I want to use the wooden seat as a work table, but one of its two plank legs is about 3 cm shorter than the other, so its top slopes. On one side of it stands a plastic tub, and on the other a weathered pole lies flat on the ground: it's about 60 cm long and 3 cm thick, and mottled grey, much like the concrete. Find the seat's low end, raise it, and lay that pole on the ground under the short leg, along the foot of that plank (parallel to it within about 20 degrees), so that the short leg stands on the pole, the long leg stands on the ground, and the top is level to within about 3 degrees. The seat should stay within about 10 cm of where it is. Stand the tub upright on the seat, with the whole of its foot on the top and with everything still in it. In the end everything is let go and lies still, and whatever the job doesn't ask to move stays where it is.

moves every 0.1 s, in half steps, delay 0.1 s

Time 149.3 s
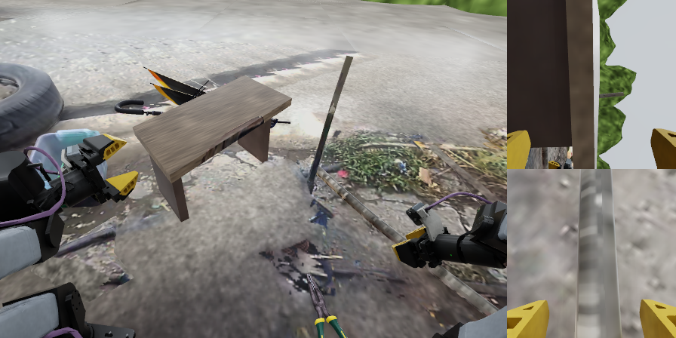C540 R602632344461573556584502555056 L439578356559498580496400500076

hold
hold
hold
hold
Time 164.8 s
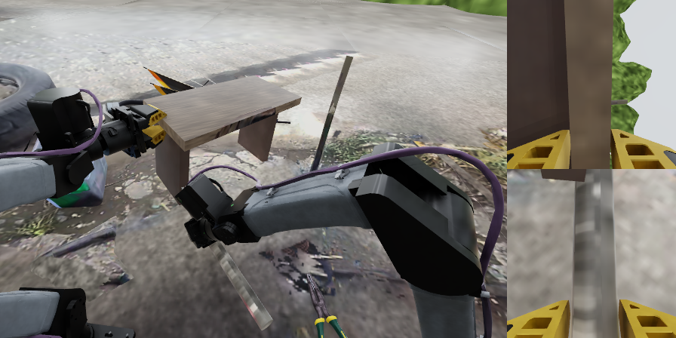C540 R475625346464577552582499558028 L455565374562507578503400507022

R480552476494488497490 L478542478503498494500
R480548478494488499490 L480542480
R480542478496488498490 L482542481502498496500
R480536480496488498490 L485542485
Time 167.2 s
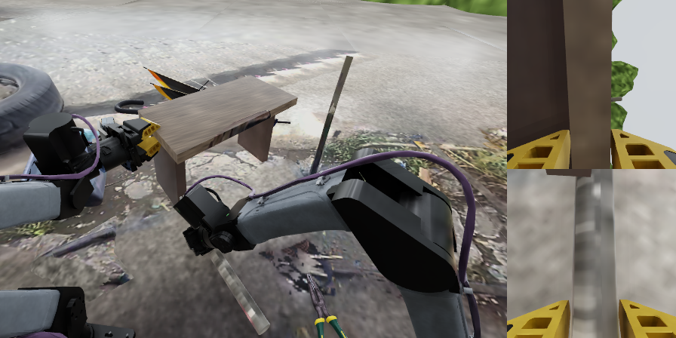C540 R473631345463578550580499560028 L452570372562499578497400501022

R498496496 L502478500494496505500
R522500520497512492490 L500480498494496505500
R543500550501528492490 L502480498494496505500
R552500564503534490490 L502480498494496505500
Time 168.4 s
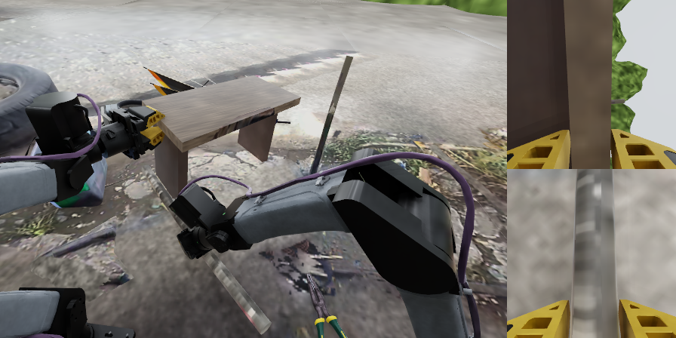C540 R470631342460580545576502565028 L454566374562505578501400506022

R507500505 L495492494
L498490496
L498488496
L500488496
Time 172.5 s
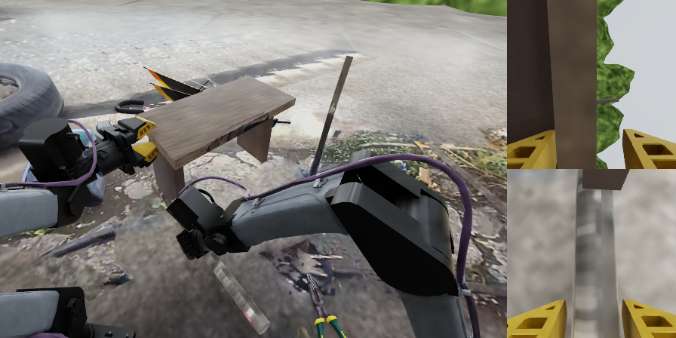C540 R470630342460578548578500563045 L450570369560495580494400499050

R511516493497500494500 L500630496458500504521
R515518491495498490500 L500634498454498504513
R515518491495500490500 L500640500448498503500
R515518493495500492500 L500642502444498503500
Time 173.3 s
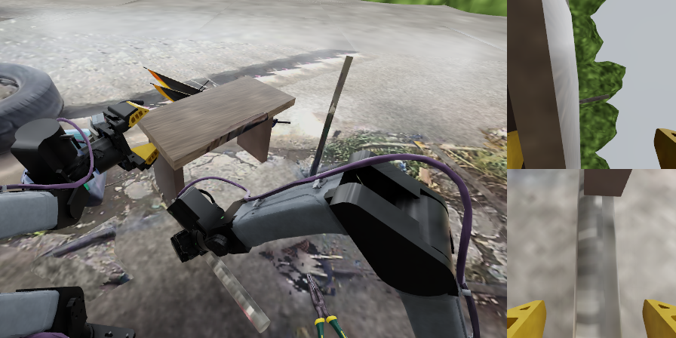C540 R470631342460578548578501563060 L450567368561489578494401490081

R526446472 L432622456461496507500
R520442476 L452602462464500507500
R518422476 L457584468467502513500
R518410476505500508500 L450580474462500519500
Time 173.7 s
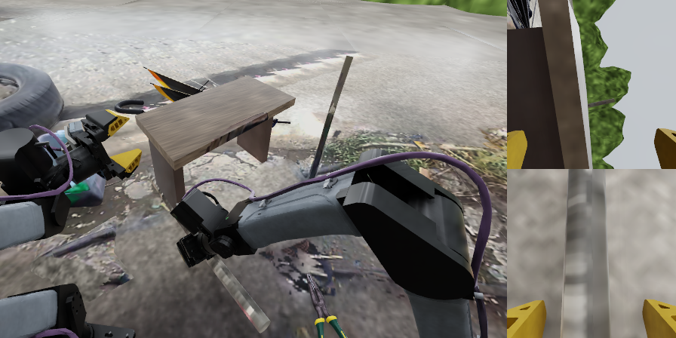C540 R474630339464581546577499563060 L440569364559492581499400490081

R526402474505500508500 L428568476460496526500
R538396475505504508500 L424558481460496530480
R552398475503506506500 L426568482456496530480
R548418480503508506500 L448588482451498518489
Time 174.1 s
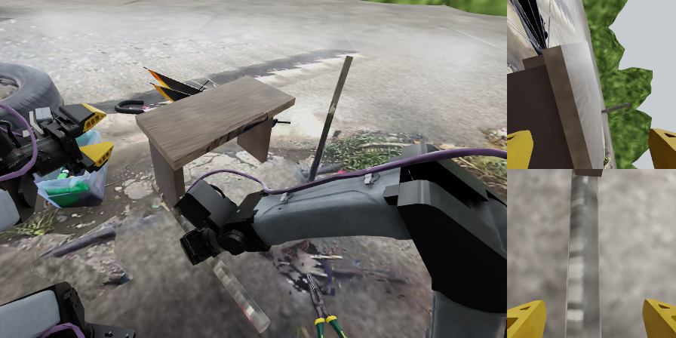C540 R479621336463580547578499563060 L427564362554501584520403489068

R559426485500510504500 L448596484447496517500
R567434488500512504500 L445598487445494519500
R563440490500512502500 L456596484449496513500
R570436494502514504500 L454596482449494515500
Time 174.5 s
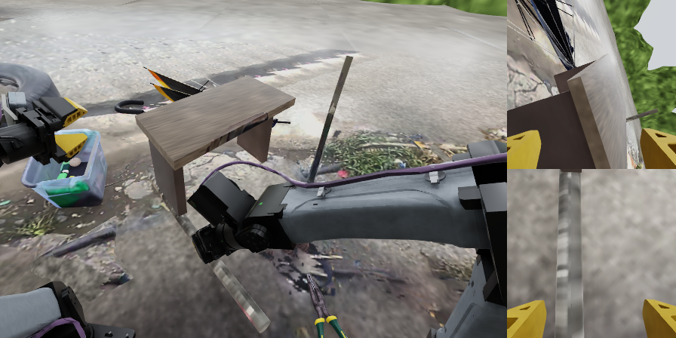C540 R487613332465581547580499560060 L417562363548515587539408495062

R576434499502516504500 L448596480449492516500
R570444500502514504500 L452590480451492512500
R574440500502514504500 L450586478451490514500
R576440497500514504500 L448586476449490516500
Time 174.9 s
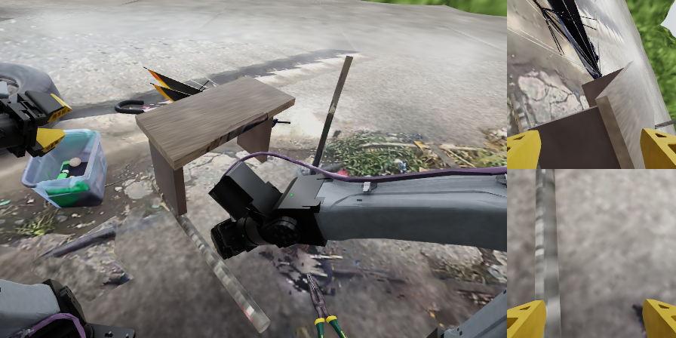C540 R497607331469581549583499555060 L407562365539527588554416502062

R570448496500512502500 L456584476451490510500
R574444496500512504500 L452586478451490512500
R580446493500512502500 L452592476451490514500
R574454494500512502500 L458588478453492510500
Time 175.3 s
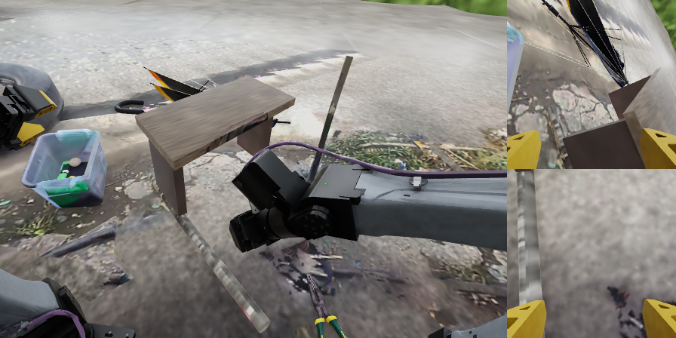C540 R507602331472582550586499550060 L397561367527537589568427510062

R576450491500512502500 L452592480451490512500
R579450489500512502500 L446598485451490514500
R571458490500510502500 L452598484453490510500
R573454490500510502500 L449606488453488512500
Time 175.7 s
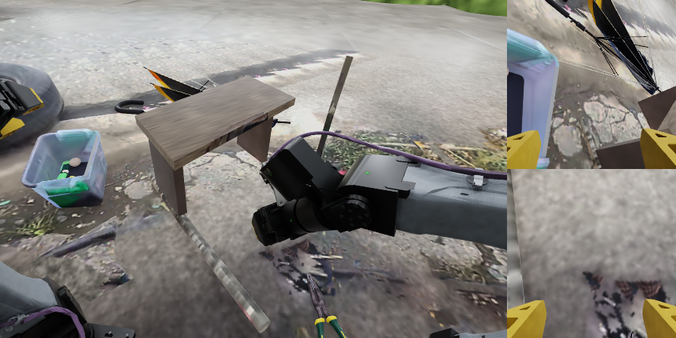C540 R518596331475582552590499544060 L388561370515545588579441517062

R575456487498510502500 L443608495453488514500
R571460486498508500500 L446604499455490514500
R547468486 L442606505457490518500
R521478486 L438608507458490522500
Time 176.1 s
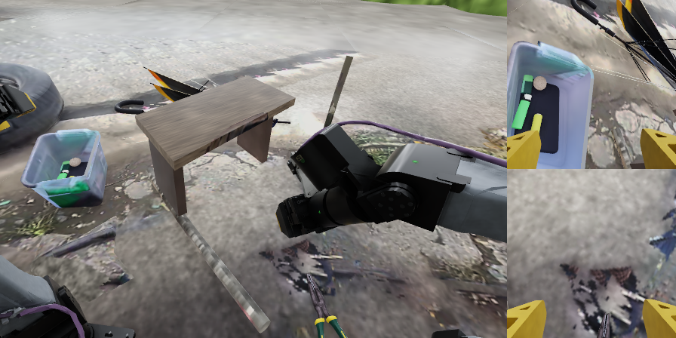C540 R529591331480582553593499537060 L377566374502552585584454527062

R507484489 L446604507460492520500
R503482492500496504500 L445608513458492524500
R501482494503496506500 L449610513456492528500
R499480494503496506500 L462606505458492522500
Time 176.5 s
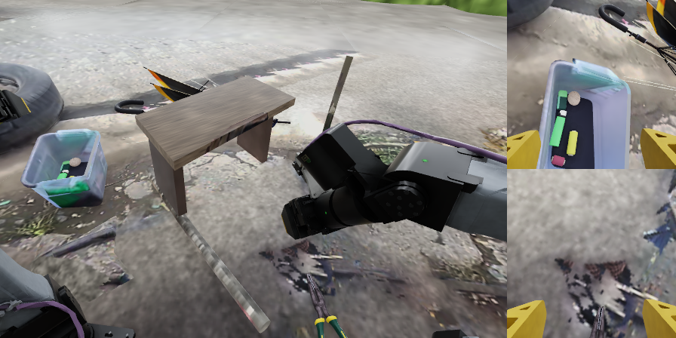C540 R531591330481583552593498537060 L367570379487556582589470534062

R500480496503496506500 L472612496461494513500
R500484496502496504500 L481614488462496505500
R498490498 L487620485464496499500
R496492500 L495630484461498495500
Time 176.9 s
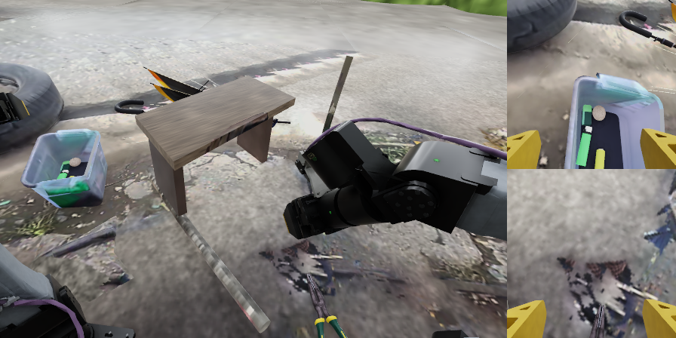C540 R531590329479583552592499538060 L360572383476554580591483539062

R496494502 L500636480461498491500
R498494502 L506638477459500488500
R498494502 L512640475459500486500
R498494502 L512638475459500486500
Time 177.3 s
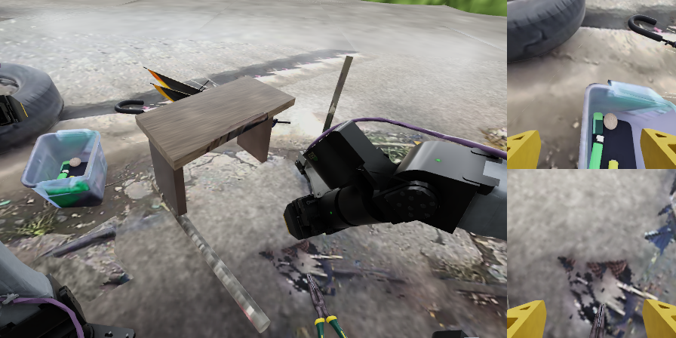C540 R531590329479583552592499539060 L357574385471553580591488540062

R498494502 L514638475459500486500
R498494502 L514638475458500484500
R498496502 L520636472458500482500
L523634470458502482500
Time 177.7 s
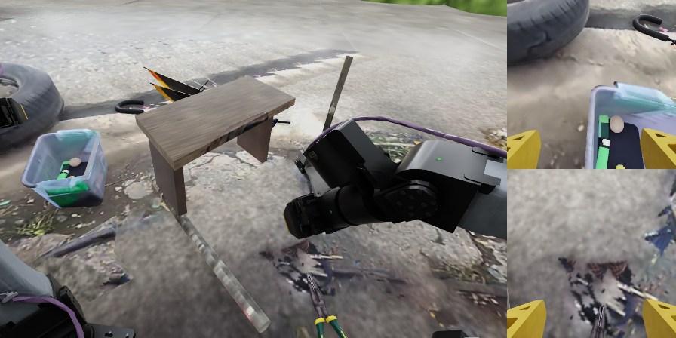C540 R531589329478582552592500539060 L355576386469552580591490541062

L525630468460502481500
L527628467460502481500
L527628467460502479500
L527626467460502479500
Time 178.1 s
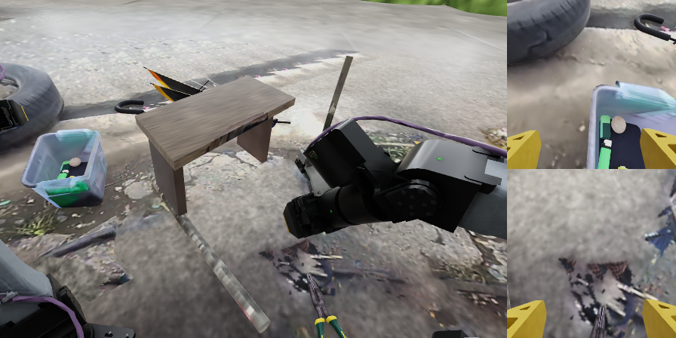C540 R531589329478582552592500539060 L355577386469552579591491541062

L525614470462502479500
L525588470468500481500
L524556472477500484500
L520534476483500487500
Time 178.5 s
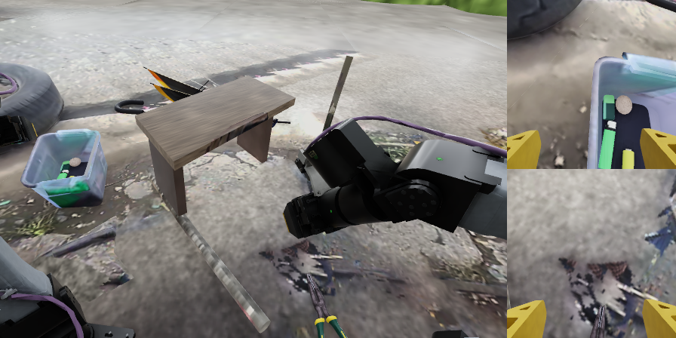C540 R531589329478582552592500539060 L356588385472562574591492542062

L516524480487500489500
L515518485491500491500
L511512489493500493500
L507506493495500494500
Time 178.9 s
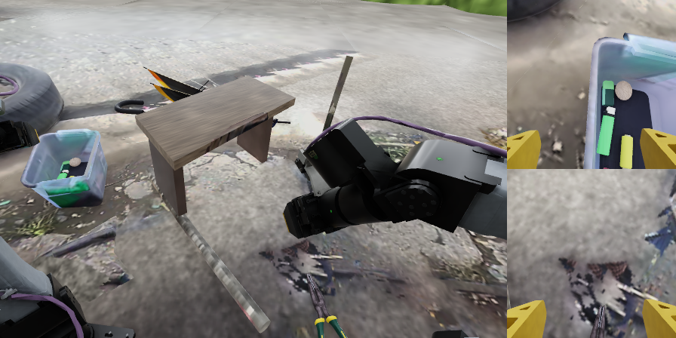C540 R531589329478582552592500539060 L357591383474567570590491542062

L504500498
L502496500
L498492504
L498490504
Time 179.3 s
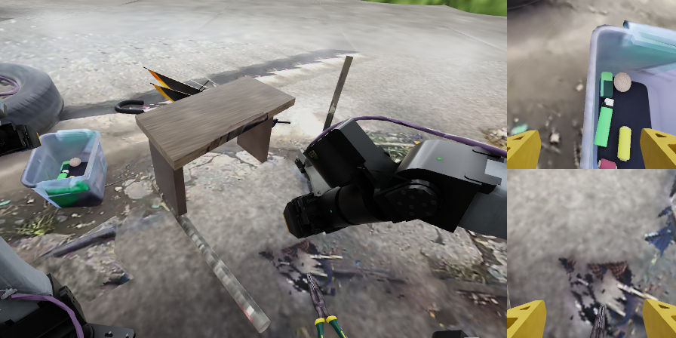C540 R531589329478582552592500539060 L358593382476569568590490542062

L498490504
L498490504
L498490504
L498490504
L498490504
L496490504
L496490504
L498492504
L498496502
hold
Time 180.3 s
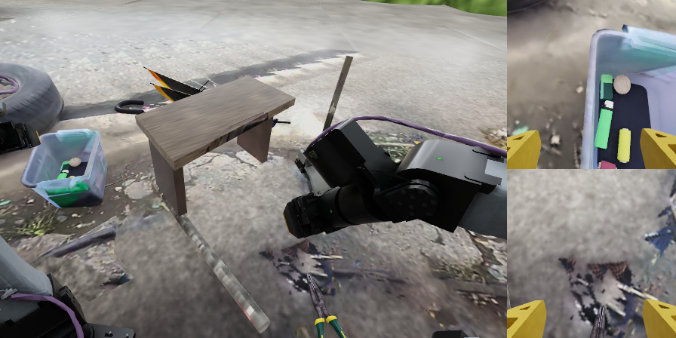C540 R531589329478582552592500539060 L358592382475568569590490542062

hold
L498528504502502500490
L499554508502504500490
L499564508502504500494
L501584508
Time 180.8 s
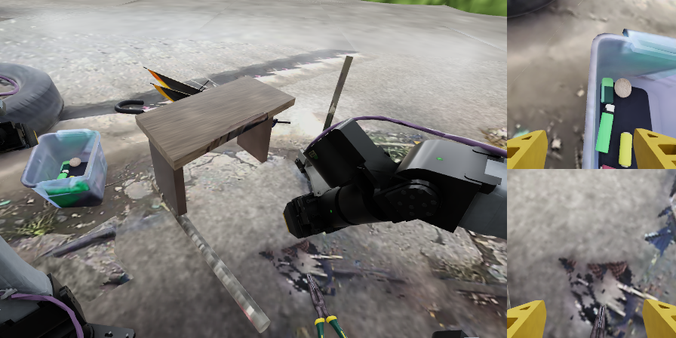C540 R531589329478582552592500539060 L357593383474567570590491542053

L503582508498506498500
L503570508500506500500
L503560508500506500500
L505552506500508500500
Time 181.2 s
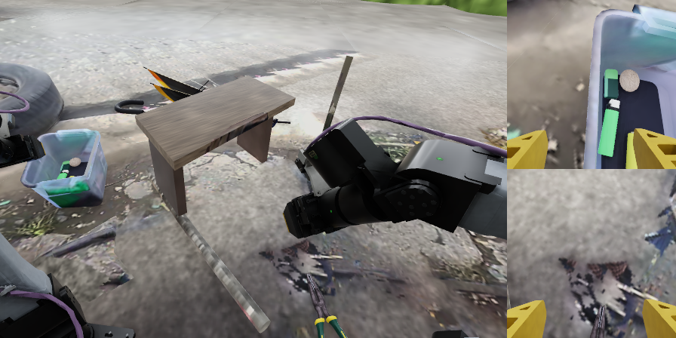C540 R531589329478582552592500539060 L357602383475568569590491542053

L507548505500508500500
L508548501498508498490
L510550499498506498490
L510552497498506498495
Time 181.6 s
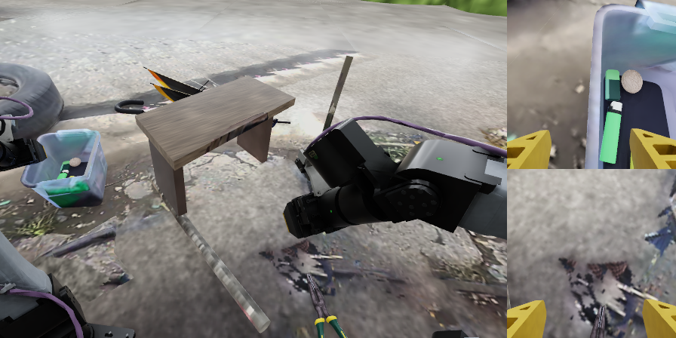C540 R531589329478582552592500539060 L356604384475567570591491541046

L510554495498506498500
L510548497498506498500
L510540497498504498500
L510534497
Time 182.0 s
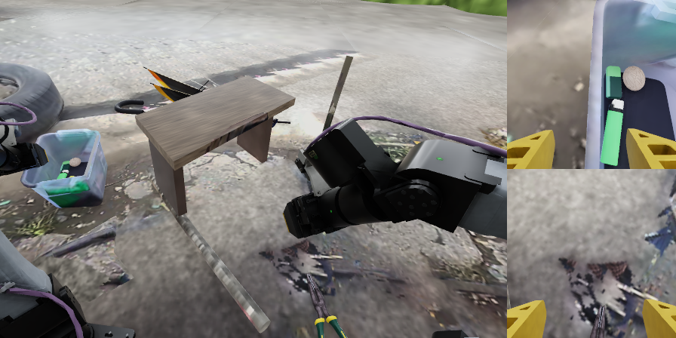C540 R531589329478582552592500539060 L357607384476567570591491541043

L510532495496504498500
L510534495496504498500
L509534493496504496500
L510530495496504496500
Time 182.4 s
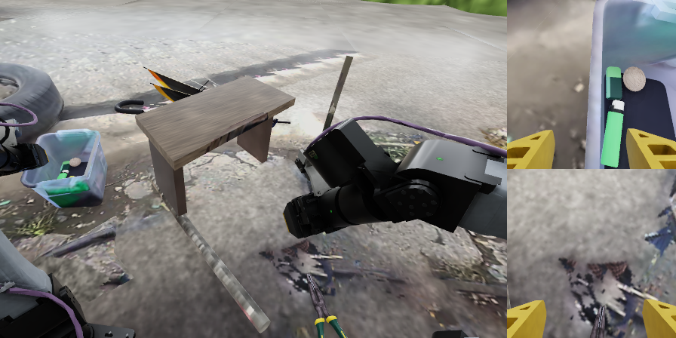C540 R531589329478582552592500539060 L357608384476567570591491540043

L506520497
L502506500
hold
hold
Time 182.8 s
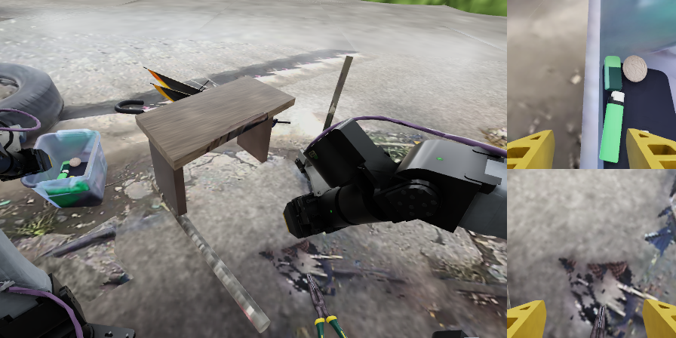C540 R531589329478582552592500539060 L358611384478568570592490539043

hold
hold
L500500498500500500460
L500500498500500500460
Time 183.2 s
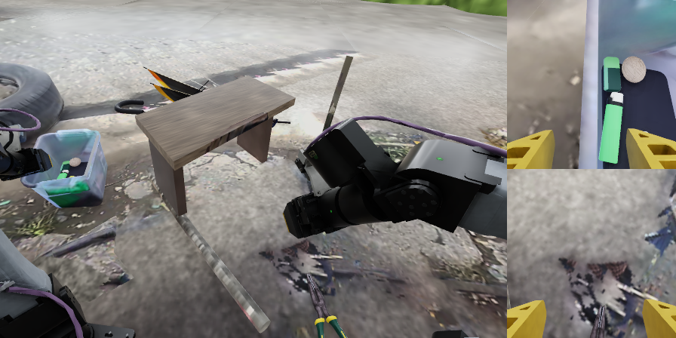C540 R531589329478582552592500539060 L358611384478568570592490539033

L500500498500500500479
hold
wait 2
L498452498
L498404498500502500498
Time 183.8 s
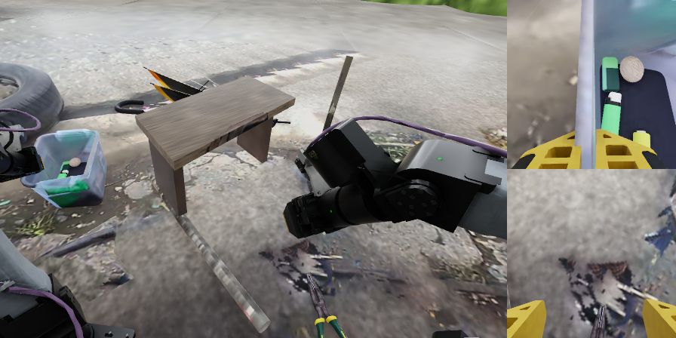C540 R531589329478582552592500539060 L358611384478568570592490538004

L501356494
L503314492504504504498
L504326496513504507498
L509312493519506506498
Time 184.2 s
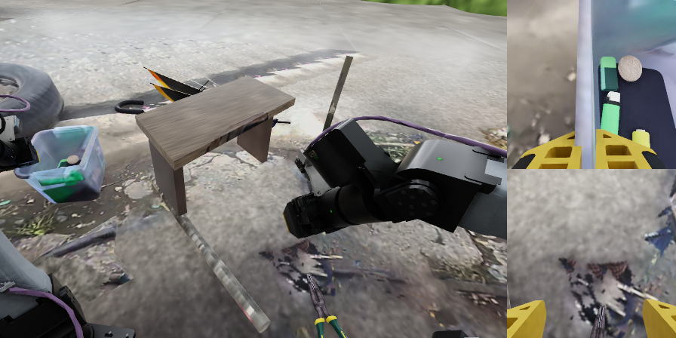C540 R531589329478582552592500539060 L359602384482573566592489537004

L519312486518508502498
L517348486516508499498
L521328482518508500498
L521360482518506500498
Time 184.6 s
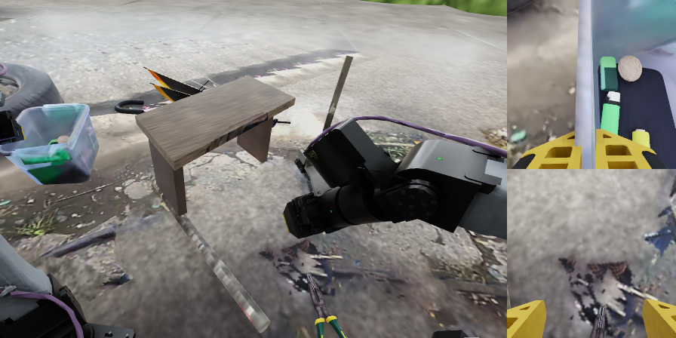C540 R531589329478582552592500539060 L359586383484571568593489534004

L524336480520508500498
L523360482520508502498
L528332479520510502498
L527360484520508502498
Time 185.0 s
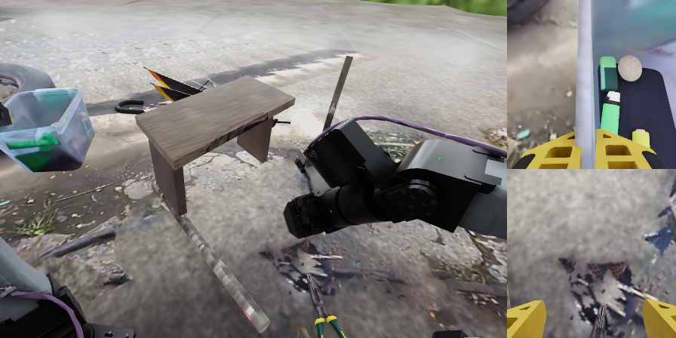C540 R531589329478582552592500539060 L360574382486570570594487532004

L534338479520510500498
L558336479520514498498
L554362479516512497498
L571370484516518495498
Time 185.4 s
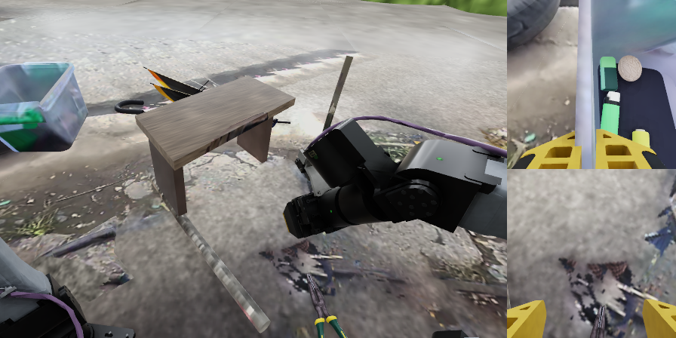C540 R531589329478582552592500539060 L363555380488566574595487527004

L599396485509528489498
L628392489509538489498
L640408498509540491498
L643432500507540489498
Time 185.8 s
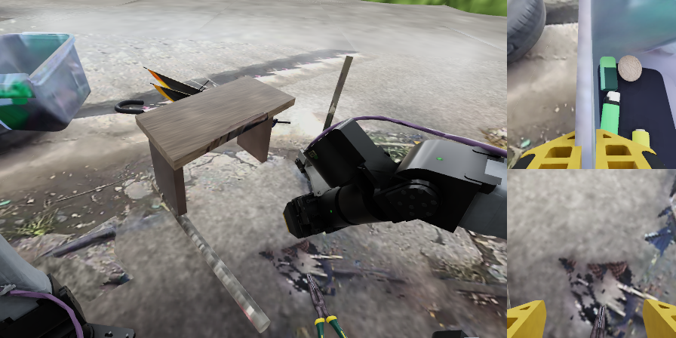C540 R531589329478582552592500539060 L373540379495563577598487517004

L628450499505534488498
L594458494505524490498
L590454498507524493498
L595454502510524495498
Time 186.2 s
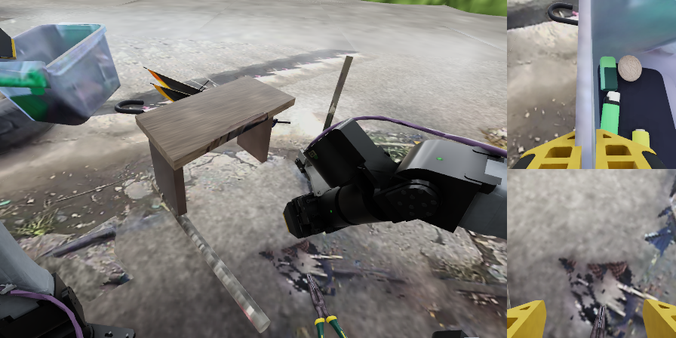C540 R531589329478582552592500539060 L388536380509564576599484502004

L609454507510528495498
L593458502509524493498
L588456500510522495498
L591460504510522495498
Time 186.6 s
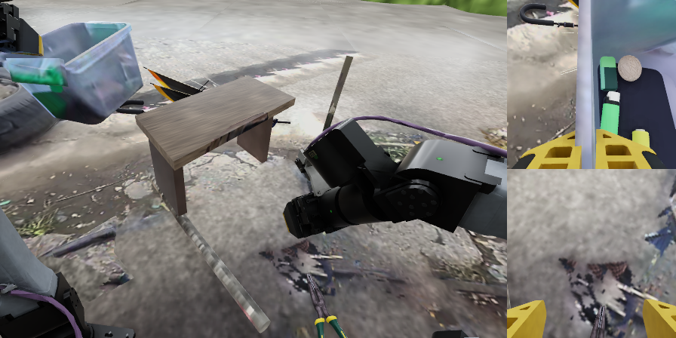C540 R531589329478582552592500539060 L401534382519564574598483490004

L603466511510524495498
L585470507508518495498
L579472507508516495498
L577476509508514495498
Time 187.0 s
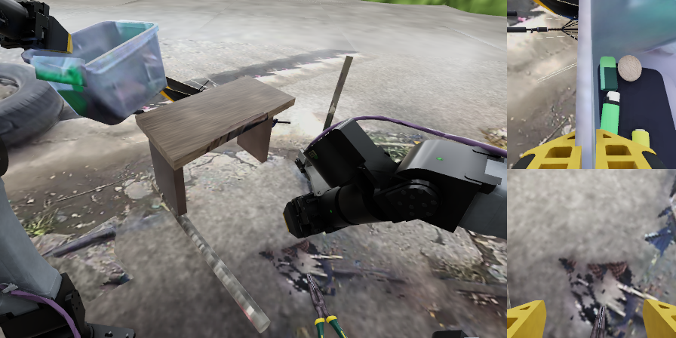C540 R531589329478582552592500539060 L414533385528564571596483477004

L590478514508516495498
L573478514508512495498
L570474516510512495498
L568474522510512495498
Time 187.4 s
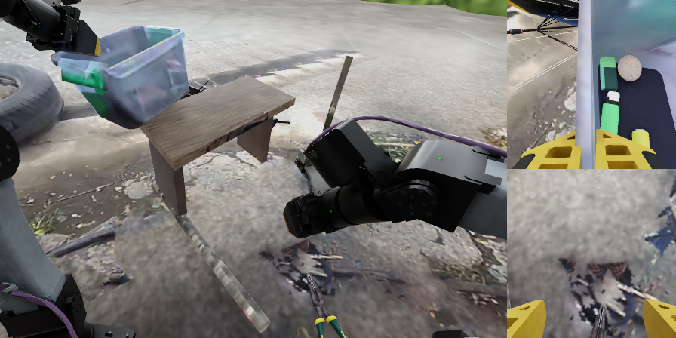C540 R531589329478582552592500539060 L427535386536565567593483467004

L581478531510516495498
L567476526510514495498
L567472526512510495498
L567468528514508495498
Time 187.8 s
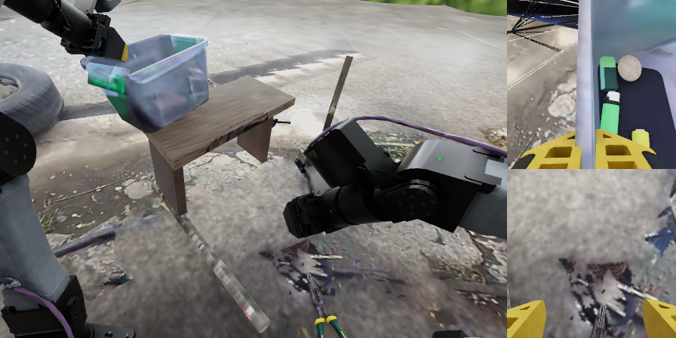C540 R531589329478582552592500539060 L437539390542567561589482458004

L577466531516510495498
L567466528516508495498
L551470530514504495498
L539468529514500495498
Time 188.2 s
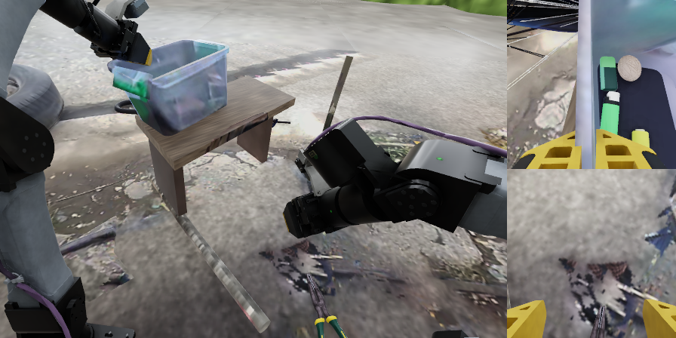C540 R531589329478582552592500539060 L448541394546568557585483451004

L535466529516498495498
L534466523515498493498
L530464519515498493498
L526466518513498493498
